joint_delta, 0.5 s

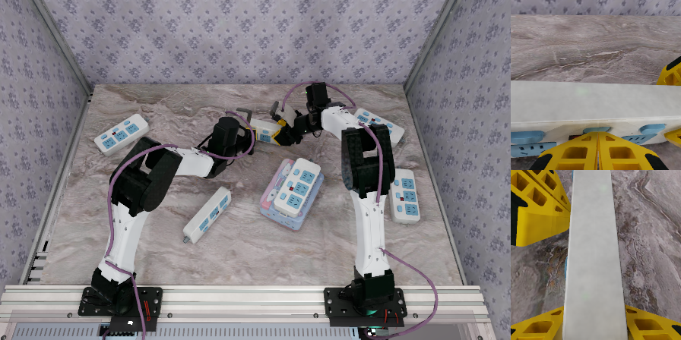R joints 11 135 102 -28 -43 -52, 506 -97 45, 21 73 -65, 96 -28 -1, 30. L joints -33 129 75 29 -1 -16, 502 -16 56, 77 -47 -43, -41 -88 24, 0. Camera -172 -30 932, 52 0 -85, 0 -100 0

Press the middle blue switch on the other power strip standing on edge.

R500500501498500500491 L500503501505500501500
